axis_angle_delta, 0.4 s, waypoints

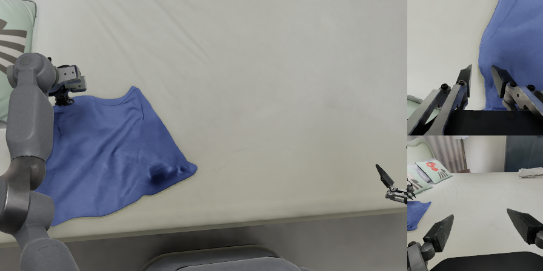R 304 -448 287, 88 39 -25, 40 -92 -1, 88. L 628 382 41, 16 -4 -99, -98 -11 -16, 32. Camera 115 25 1357, 26 -2 -97, -9 -100 0

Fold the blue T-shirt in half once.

left position: 0.2 0.0 -1.6; rotation: 0.39 0.92 -0.03 0.2; gripper: 3.2
